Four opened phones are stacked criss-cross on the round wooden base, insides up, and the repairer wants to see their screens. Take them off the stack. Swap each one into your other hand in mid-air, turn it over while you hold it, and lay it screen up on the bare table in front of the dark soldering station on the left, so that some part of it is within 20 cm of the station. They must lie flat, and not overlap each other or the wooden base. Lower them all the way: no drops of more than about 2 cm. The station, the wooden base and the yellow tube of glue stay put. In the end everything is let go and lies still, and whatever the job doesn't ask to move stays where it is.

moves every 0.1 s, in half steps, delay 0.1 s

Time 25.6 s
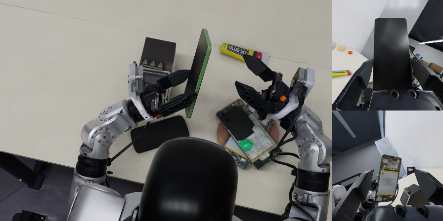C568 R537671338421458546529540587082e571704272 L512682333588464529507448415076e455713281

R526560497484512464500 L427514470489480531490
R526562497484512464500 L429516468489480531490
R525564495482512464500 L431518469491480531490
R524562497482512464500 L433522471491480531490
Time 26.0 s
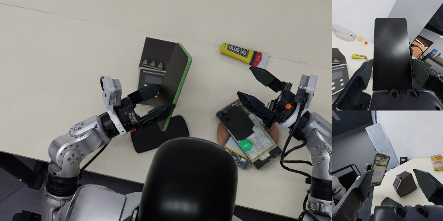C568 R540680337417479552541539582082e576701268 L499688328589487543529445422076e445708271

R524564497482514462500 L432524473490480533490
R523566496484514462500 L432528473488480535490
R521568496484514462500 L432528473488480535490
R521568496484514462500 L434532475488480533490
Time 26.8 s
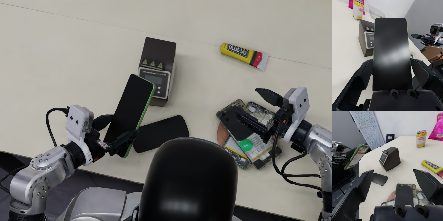C568 R543698334422523559563529572082e581696262 L478702319572531562568454443076e437696252

R524570497482514460500 L439556488486478539490
R523570496484514462500 L443562492486476539490
R524570497484514460500 L444566494486476539490
R524568497484514460500 L452574499486478541490e499490492
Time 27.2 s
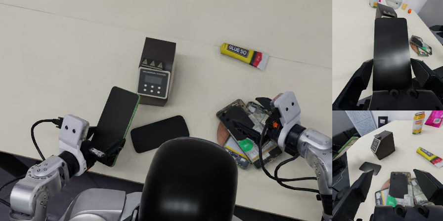C568 R543708333432543559571521567082e582694261 L470713318555551566584467456076e438694247

R524564497484514460500 L460572502484478539490e494494501
R522548498489512473500 L474550503489486527490
R522542498491512475500 L483540508492486523490
R524538503491512475500 L485540508492488523490
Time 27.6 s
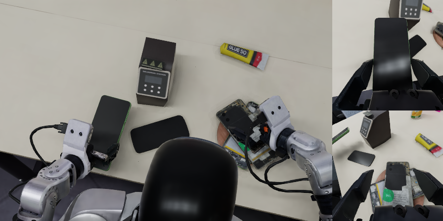C568 R544716332442557558576513563082e582694263 L465723318538564567592480467076e439695249

R522536502491512475500 L487540507490488523490
R522530500492510479500 L486532503490490519490e490500517
R520526500492510479500 L488528501490490519490e488500521
R520522502492510479500 L494522501490490515490
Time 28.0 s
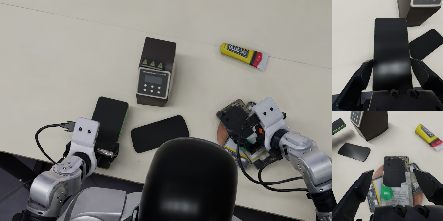C568 R544720332450566557579507561082e582694265 L464729320525571565596491473076e439698253

R520522502492510479500 L496520504490488515490
R520520500494510485500 L492516499491492511490
R518518500497508492500 L492518497493496507490
R518516502498508496500 L492518499
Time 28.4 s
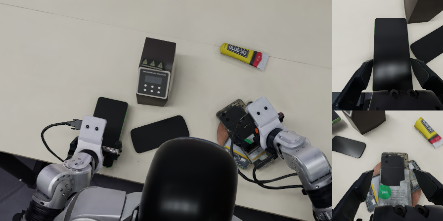C568 R545723332457571556580502560082e581694267 L465731321518575564597496477076e438700257

R518518502498508496500 L494516503
R520516504498508496500 L491510505e490488499
R520512504498508496500 L492504503e488486497
R520510504500508496500 L492500501
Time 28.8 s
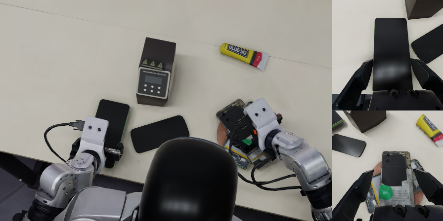C568 R544724332457571555580502560082e581695267 L465733322518575564597497476076e438700257

R520508504500508496500 L492500499
R520508504500508496500 L490500501
R520506504500506496500 L490500501
R518504504500506496500 L492500501
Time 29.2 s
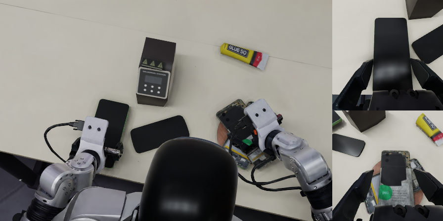C568 R545724332458571556581502559082e581695267 L465733322517575564597497477076e437699257

R512502503 L496498502
R508500501 L496500502
R504502500 L498500500
hold
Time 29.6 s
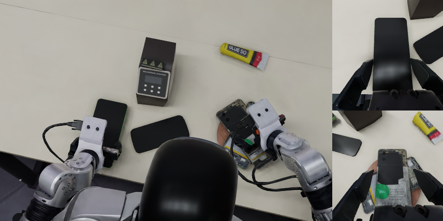C568 R546725332460572557582500557082e581695266 L464733322517575564597496478076e437699257

hold
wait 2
R496502496496500500500 L500508500
R491504493 L500518500
R490506495 L502524498
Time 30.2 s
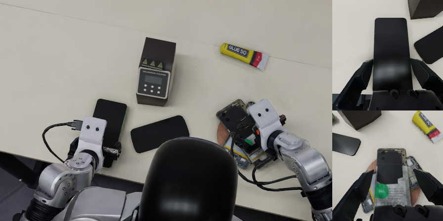C568 R547726332462573556583500556082e581695266 L464734322517575564597497478076e437699257

R490506497 L502526498
R494506497 L502516500
R494510497 L502508500
R496512500 L500506498e492490501
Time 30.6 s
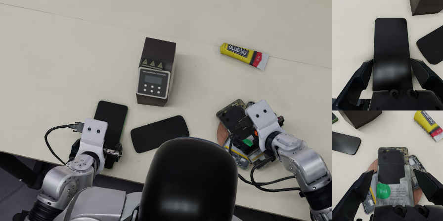C568 R546726331461573556582501557082e580696266 L464737322517575564597497478076e438699256

R498516500 L500506496498500500514e490488503
R500518502 L500504496496500500507
R500516502 L503506494496498498506
R498510500 L503506492
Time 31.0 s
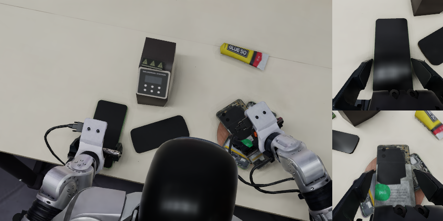C568 R546729332461573556582501557082e580696266 L464737322517575565598497478081e437698256

R496506500 L500504496
R496502498 L500504496
L500502496
hold
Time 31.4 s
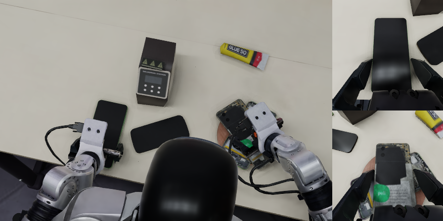C568 R546730332461573556582501557082e580696265 L464737322517574565598497479081e437698256

hold
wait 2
R498500500498498500460 L498492498
R498500500498498500460 L496480500
R498502500498498500460 L498466502503506490500
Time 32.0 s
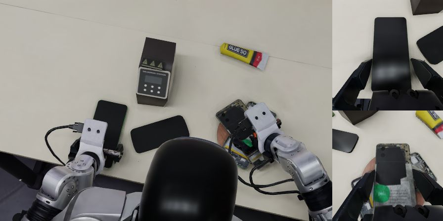C568 R546730332460573556582501557074e580696265 L463737321516576563598497478081e436696255

R500500500500500500460 L503454508512512479500
R502492500500500500460 L512436515519516468500
R500482500 L518418524524518464500
R500466502503498510490 L521408530526518463500e483464492
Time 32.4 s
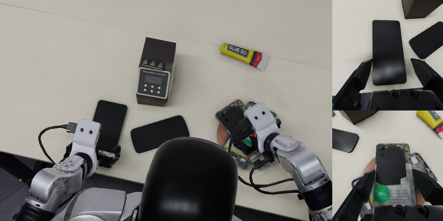C568 R546729331461574555582501558074e581696265 L464730320532570563594484470081e434692253

R498450504510496521490 L529408529524520460500e484470500
R497434510517494532490 L533410530524518458500
R493426509520494538490 L535412530524518458500
R491420513522494542490 L537416530522518460500
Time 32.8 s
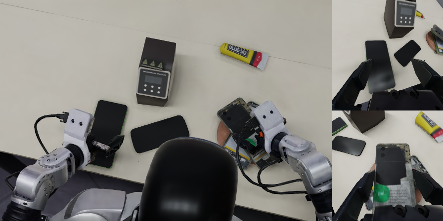C568 R546722331449565556579510560074e582694263 L470717323554554564584467457081e432688254

R493420513522494542490 L539418530522520460500
R492418515522492541490 L541422528522520460500
R495420514520494540490 L543424527522518460500
R493420513520494540490 L546426525520518460500
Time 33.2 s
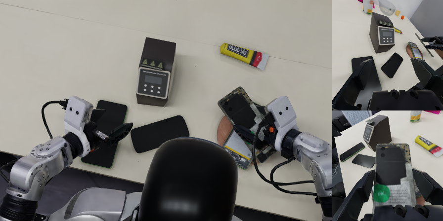C568 R545710332433545559573522565074e582694260 L477705327572533561569455443081e431690258

R491422511520494542490 L548428523520520460500
R491422511520492542490 L550432523520520460500
R491422511520492542490 L552434524518520460500
R491420511520492542490 L554436522518520460500
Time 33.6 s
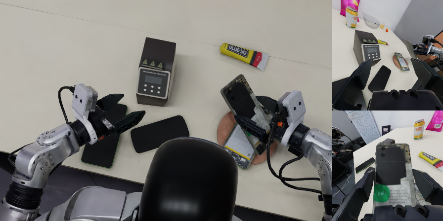C568 R543700334423523559563532570074e581696261 L487695331584510553550448431081e433695266

R489418513520492542490 L554438522519520458500
R487420513520494542490 L556442520519518458500
R485422512520494542490 L556446520518518460500
R483422510520492542490 L558450518518518462500
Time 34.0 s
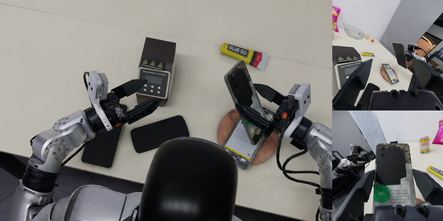C568 R540689336418498557552540576074e579698264 L497685334589484542527445421081e437701276

R485422510520492542490 L561452516518520462500
R481424510520492542490 L565456513518520462500
R479426510520492542490 L565460509520518462500
R487448507515494528490 L544472507515512475500
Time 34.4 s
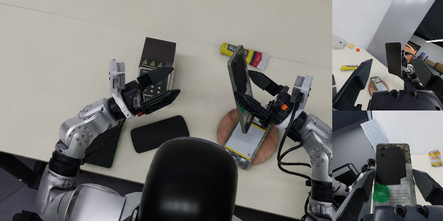C568 R537677338419473552538542582074e574702269 L509679336587460528504448415081e446707284

R485454506513494526490 L540478502514510477500
R479458506511494525490 L538478498517512476500
R475454505513494528490 L540474498517512474500
R477464506511494525490 L528480499514510479500
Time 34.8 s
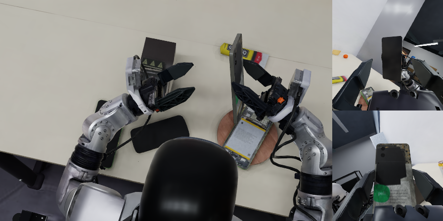C568 R534671339423459548530542585074e570704272 L516677336583448520491453412081e454711288

R479470504510494523490 L520482498514508483500
R480474502510494521490 L514482497514506485500
R480476500510494517490 L513482495514504485500
R482478500508496515490 L511482495511504487500
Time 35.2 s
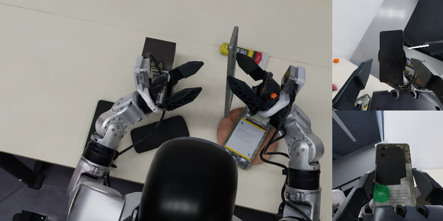C568 R531668341427448545524542588074e566706275 L518677336580441515484456411081e458712290

R480482500508496515490 L513480495509502491500
R480484500510494517490 L515480494509502493500
R480486500512494519490 L517480494509502495500
R484490498509496513490 L513480495509500495500
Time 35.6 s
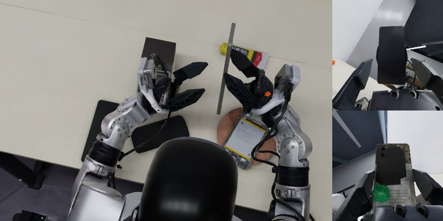C568 R529667341432439541518541589074e562707276 L520677336578439513482457411081e460712290

R488492497506496505490 L506480497508500497500
R490492495 L504480498509500495500
R492492497 L502480496508500497500
R490490495 L502480496508500497500
